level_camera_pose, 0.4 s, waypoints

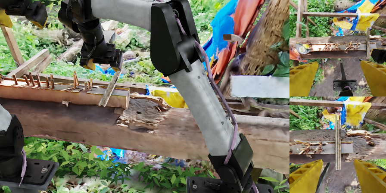R -131 344 664, 7 90 44, 99 -1 -14, 69. L -352 205 670, 6 89 46, 99 1 -14, 94. Camera 516, 0 57 82, 100 0 0
R467586416507590544599499486069 L412551417506589546599501486094

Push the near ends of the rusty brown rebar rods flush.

done
